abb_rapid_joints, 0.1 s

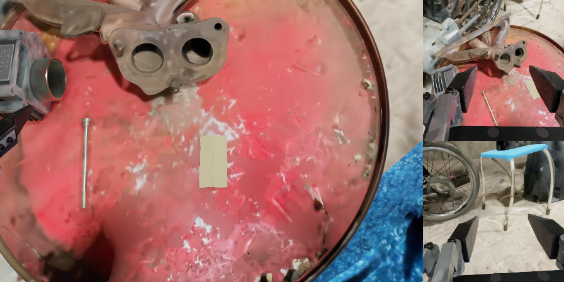R joints -77 73 28 115 15 -23 -3, 537 -203 156, 94 18 -28, 18 -98 0, 61. L joints 138 -51 -110 -123 -53 32 46, 303 453 297, 75 -27 -60, -35 -94 -1, 61. Camera 145 201 701, 29 16 -94, 4 -99 -15
T_ROB_R: MoveAbsJ [-77.3,73.4,27.8,115.1,14.5,-23.4,-2.6], vmax, fine, tool0;
T_ROB_R: g_MoveTo 60.9;
T_ROB_L: MoveAbsJ [137.8,-51.4,-109.7,-123.4,-53.4,32.1,46.1], vmax, fine, tool0;
T_ROB_L: g_MoveTo 61.0;

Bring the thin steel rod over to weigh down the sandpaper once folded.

T_ROB_R: MoveAbsJ [-77.4,70.2,25.3,116.1,16.5,-24.0,-1.2], vmax, fine, tool0;
T_ROB_R: g_MoveTo 22.3;
T_ROB_L: MoveAbsJ [141.0,-50.4,-108.8,-124.2,-55.3,32.2,41.7], vmax, fine, tool0;
T_ROB_L: g_MoveTo 20.5;
